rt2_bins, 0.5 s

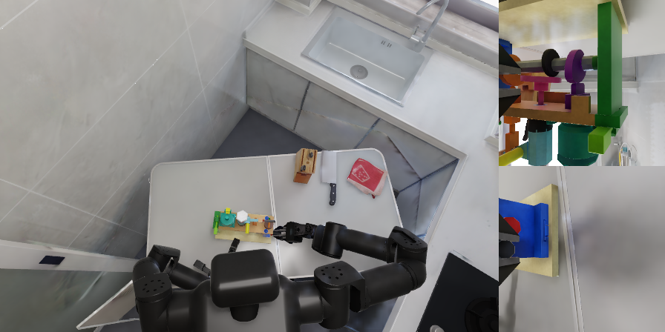R 235 -153 82, 11 65 -76, -99 17 0, 16. L 209 33 93, 89 -46 -2, 1 -3 100, 15. Camera 76 -20 1373, 35 -2 -93, -8 -100 0

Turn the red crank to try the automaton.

0 126 128 124 128 129 128 232 128 128 128 128 128 128 222
